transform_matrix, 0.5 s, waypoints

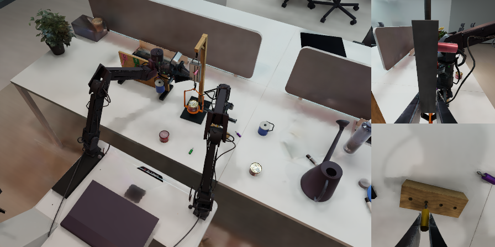R 416 -174 63, -3 0 -100, 0 -100 0, 11. L 455 8 281, 12 -99 -1, -99 -12 2, 18. Camera -399 -448 1189, 53 30 -80, 49 -87 0
right matrix: 0.999 0.003 -0.034 0.416 0.003 -1.000 -0.004 -0.174 -0.034 0.004 -0.999 0.063; gripper: 0.011
left matrix: 0.023 -0.992 0.122 0.455 -0.008 -0.122 -0.993 0.008 1.000 0.022 -0.011 0.281; gripper: 0.018

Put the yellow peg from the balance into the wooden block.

right matrix: 1.000 0.003 -0.028 0.417 0.003 -1.000 -0.003 -0.174 -0.028 0.003 -1.000 0.054; gripper: 0.000
left matrix: 0.023 -0.992 0.120 0.455 -0.008 -0.121 -0.993 0.008 1.000 0.022 -0.011 0.281; gripper: 0.000
